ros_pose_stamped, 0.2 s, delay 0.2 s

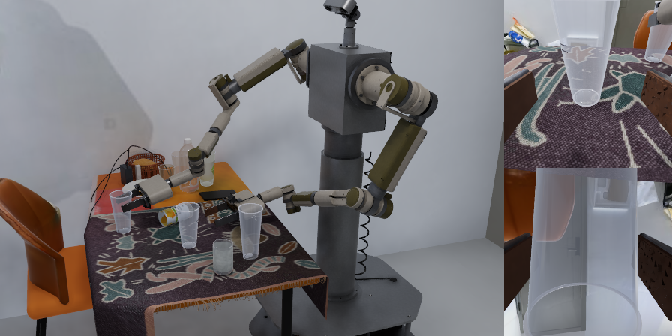R 792 -141 108, 96 11 -26, -11 99 -1, 72. L 507 27 84, 98 12 -17, 12 -99 0, 84. Camera 990 1738 912, -32 -88 -34, -94 34 0
right_pose: {position: {x: 0.7918, y: -0.1408, z: 0.1084}, orientation: {x: -0.047, y: 0.791, z: 0.032, w: 0.609}}
right_gripper: {position: 0.0722}
left_pose: {position: {x: 0.5074, y: 0.0268, z: 0.0844}, orientation: {x: -0.764, y: -0.047, z: -0.642, w: 0.039}}
left_gripper: {position: 0.0840}

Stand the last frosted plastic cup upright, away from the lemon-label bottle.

right_pose: {position: {x: 0.7926, y: -0.1408, z: 0.1051}, orientation: {x: -0.049, y: 0.790, z: 0.031, w: 0.610}}
right_gripper: {position: 0.0684}
